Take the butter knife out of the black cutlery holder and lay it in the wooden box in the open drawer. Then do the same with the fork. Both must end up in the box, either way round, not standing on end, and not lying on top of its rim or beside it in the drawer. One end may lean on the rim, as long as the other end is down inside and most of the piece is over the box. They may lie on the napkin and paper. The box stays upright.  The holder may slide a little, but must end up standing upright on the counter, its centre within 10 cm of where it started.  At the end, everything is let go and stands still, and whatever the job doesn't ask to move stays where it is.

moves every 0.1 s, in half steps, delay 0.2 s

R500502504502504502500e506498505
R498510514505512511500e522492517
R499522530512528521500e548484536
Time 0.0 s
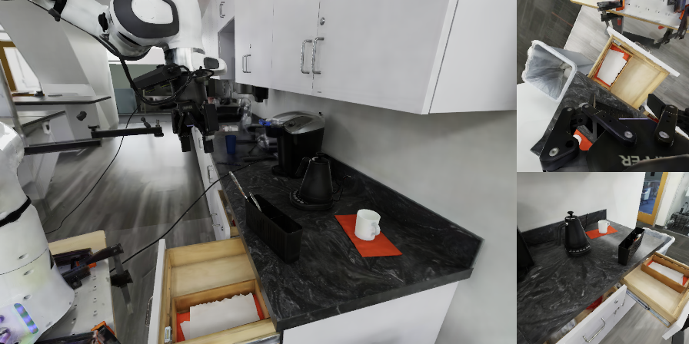C522 R468549393509598483427518566087e366458336

R502534549516546534500e580476558
R512542570521562549500e618474578
R524550589523574561500e652476594
R538556607524584569500e683486604
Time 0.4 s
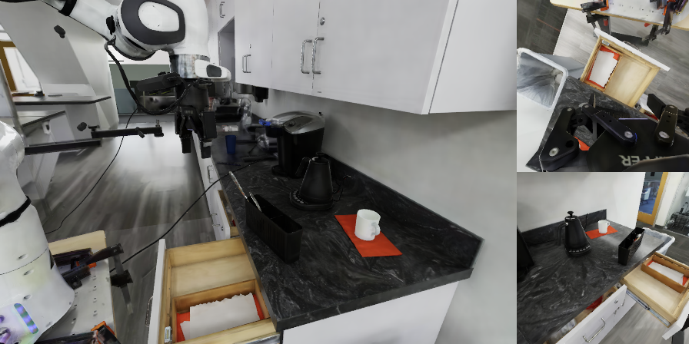C522 R465554398495599491438504578087e373456340

R553560621523590577500e705504606
R570562629523592581500e718524602
R586560631523592583500e721546592
R600558626521588583500e714566581
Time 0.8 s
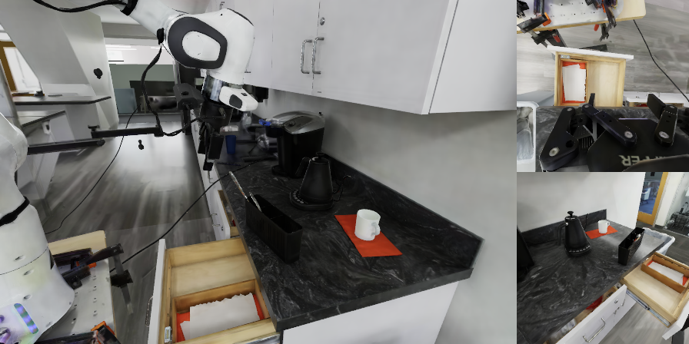C522 R468563414463592515481476595087e394456352

R610554615521580579500e700580563
R611548601520572573500e680588549
R605538585519560563500e651588534
R591528567516546552500e618578522
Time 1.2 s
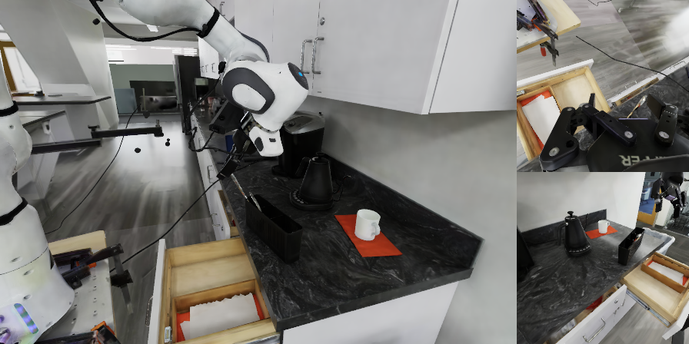C522 R481573429445570546533468589087e420463362

R567512546512532538500e581558513
R543496531507518523500e547536507
R526484519505508513500
R515476514503504508500
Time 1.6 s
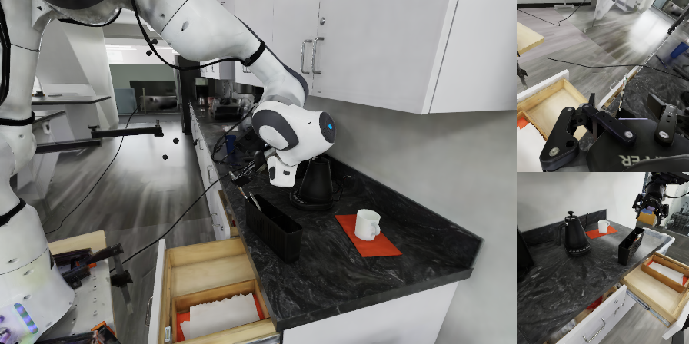C522 R491580436443555562556471577087e435472365

R509476509501502506500
R507480507
R505482507
R506486505
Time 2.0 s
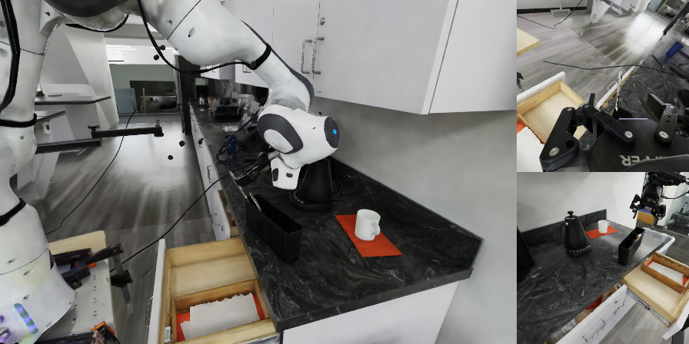C522 R492579438443554562557472577087e437473365

R504492502
hold
hold
hold
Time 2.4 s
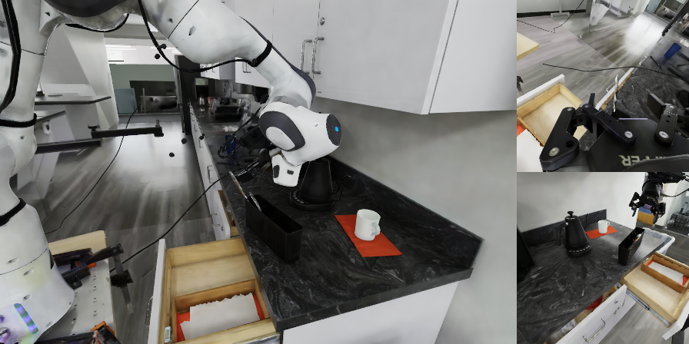C522 R492577438442552563558473577087e437473365

hold
hold
hold
hold
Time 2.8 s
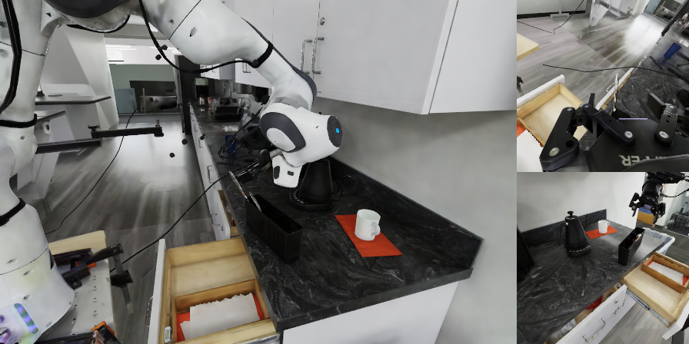C522 R493577438442552563559473576087e437474365

hold
R494514513500500498460
R489528527500500498460
R477548546500500498460
R467564561500500498468
R469566557498500496478
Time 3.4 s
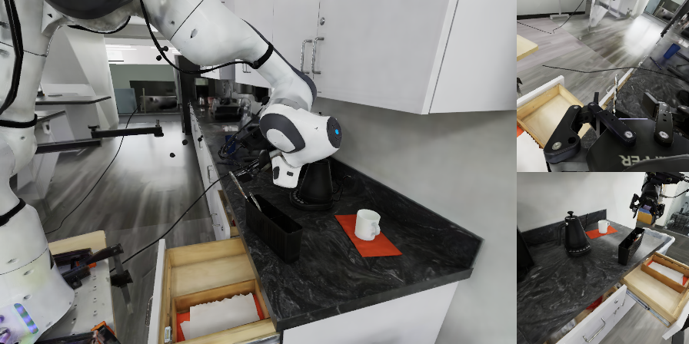C522 R491578440442551563559473576066e438475367

R463566556499500494487
R460564554499500494500
R463554544499502492500
R464546536499502492500
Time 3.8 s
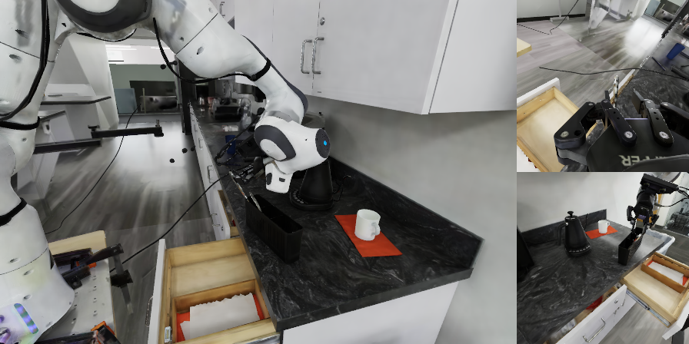C522 R486587449440550563559474576043e440477370

R473534523499502492500
R481526512499500492500
R489518505499500492500
R494516501499502492500
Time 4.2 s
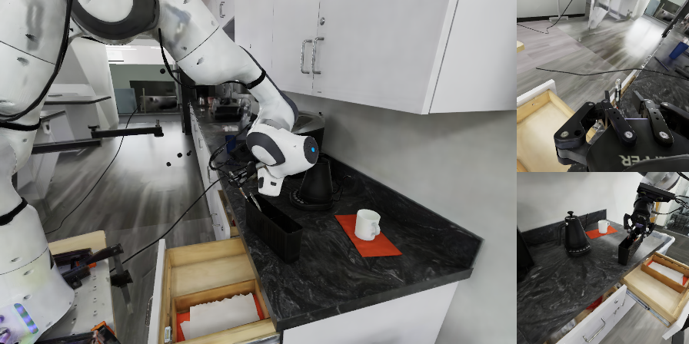C522 R482591455440550563559475577043e440479373

R494516499499502492460
R494516499499502492460
R494514499499500492460
R494514499499500492469
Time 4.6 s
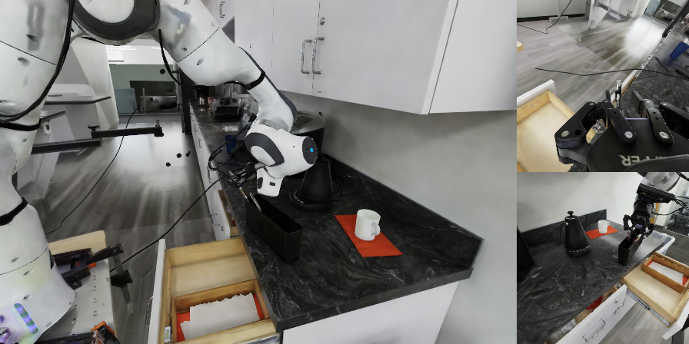C522 R482591455440550563559475576031e440479373

R494512499499500492478
R494506499501500494488
R496504498498500496490
R496502498498502496490
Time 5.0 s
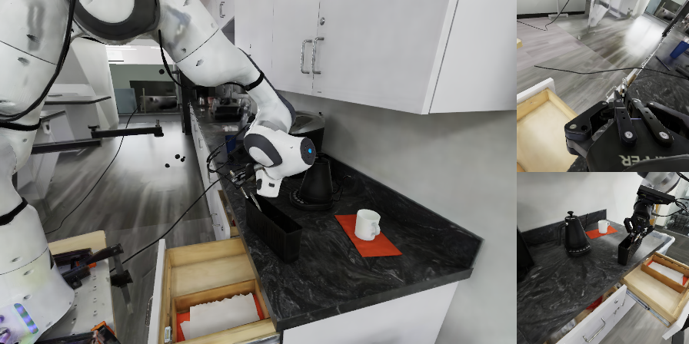C522 R482593455442551563559473576010e440478373

R498502498498502498490
hold
hold
R502500496
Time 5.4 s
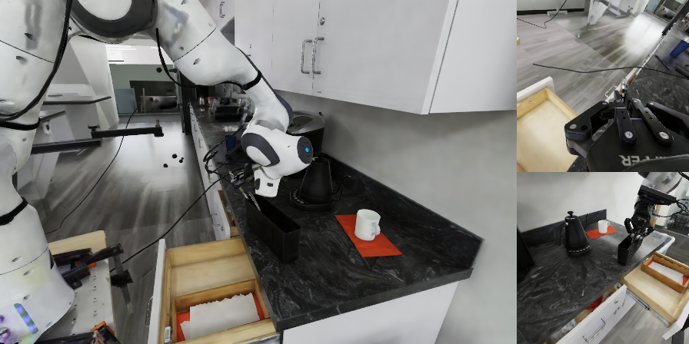C522 R481593455443552563559472576010e439478373

hold
R500488496
R496474496
R491442493
R485410490
R477372487
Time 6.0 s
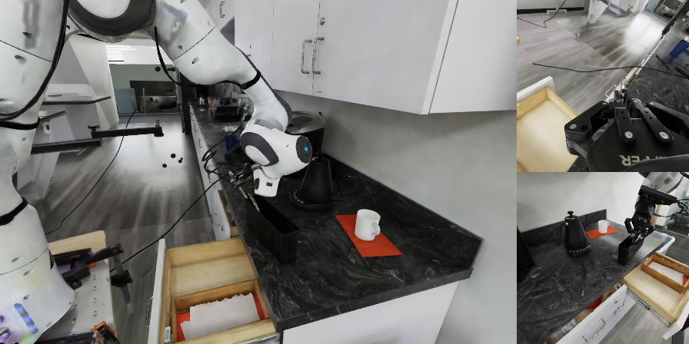C522 R481592455443553563559472576010e437476372

R470344484
R460328481499498506490
R455324475499496506490
R453336470497496506490
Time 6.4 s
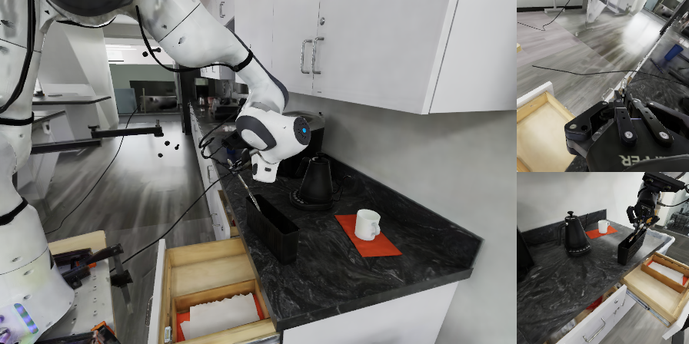C522 R480576455445553565559470575010e430469369

R453348468495496507490
R457378469495496507490
R461402469495496507490
R469438474495496507490
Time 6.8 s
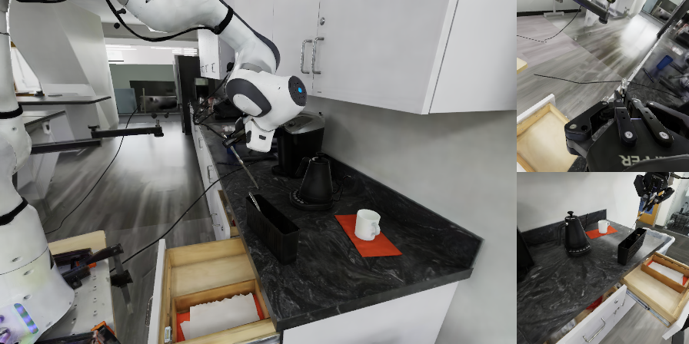C522 R476554454446553565559469574010e418462364

R476464477495494507490
R482480480495494509490
R486486482497494510490
R488484484497494510490
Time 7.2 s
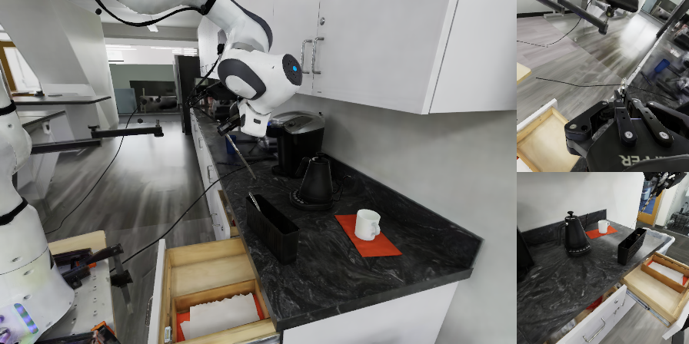C522 R473549452446554565559469574010e413459361

R490482485497494508490
R493484489497496506490
R499486494
R502488500
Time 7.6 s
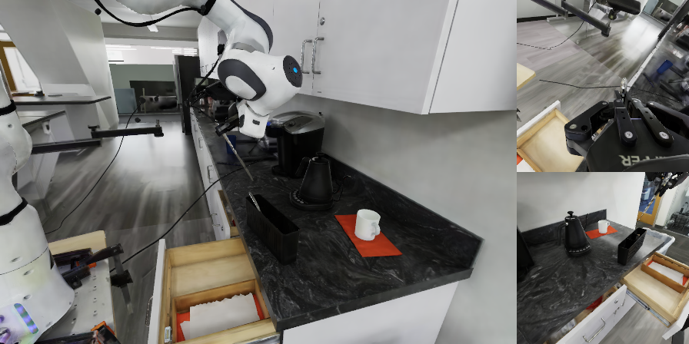C522 R472548451444552564559471576010e413459361

R502492502
R502496502
hold
hold
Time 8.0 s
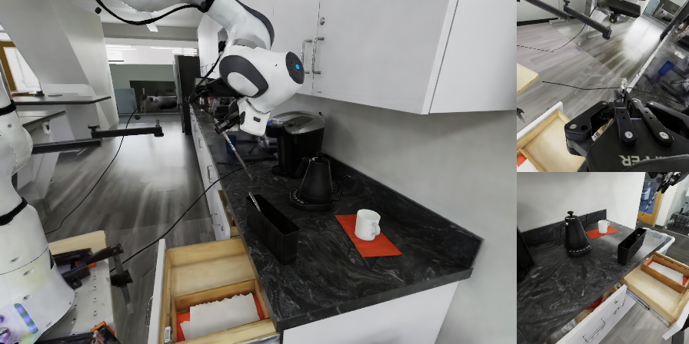C522 R472546450443552563559472576010e413459361

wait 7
R487506476496496498490
R475508453493492493490
R466516428491488491490
R460520413491488487490
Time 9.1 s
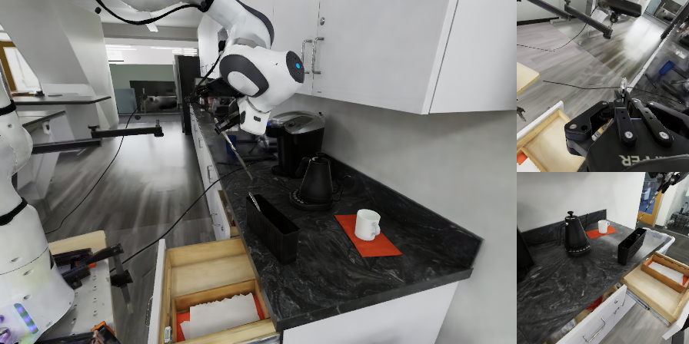C522 R471547449442554561557473578010e412459360

R455522402492486485490
R462516425495490487490
R462520427495490487490
R462528425495488487490
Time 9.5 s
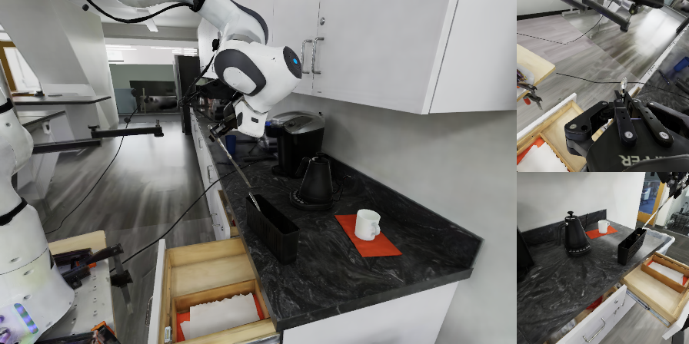C522 R467551437441561553551476583010e408457358

R461538415494486485490
R469530434497490488490
R472534432497490488490
R474540431496490485490
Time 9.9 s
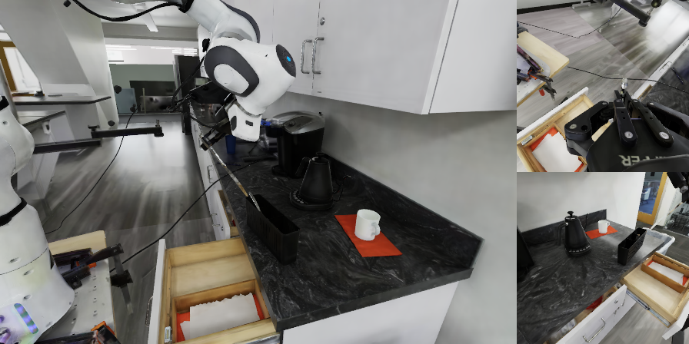C522 R463555427441565547545478587010e404456356

R473550420494488481490
R479540439496492483490
R479544439496490483490
R479548435494490481490
